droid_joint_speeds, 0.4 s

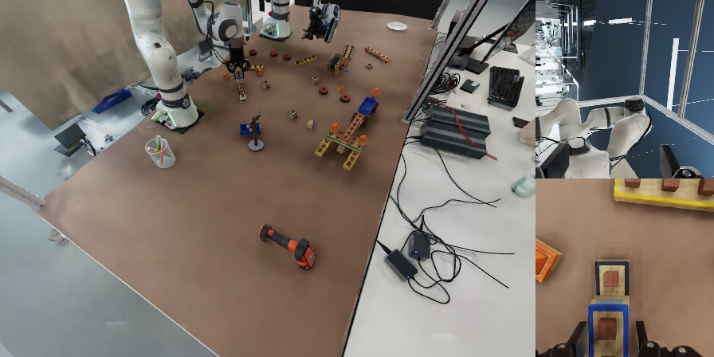R joints 61 9 17 -152 -5 160 -48, 65 -117 38, -2 -1 -100, 75 66 -2, 46. L joints -4 31 -9 -140 -95 68 80, 339 165 273, -14 -87 48, 7 47 88, 80. Camera 821 -1087 765, -29 48 -83, 87 49 -2

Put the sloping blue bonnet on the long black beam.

[-0.01, -0.02, 0.01, 0.00, 0.01, -0.02, -0.01, 0.48, 0.00, 0.00, 0.00, 0.00, 0.00, 0.00, 0.00, 0.10]
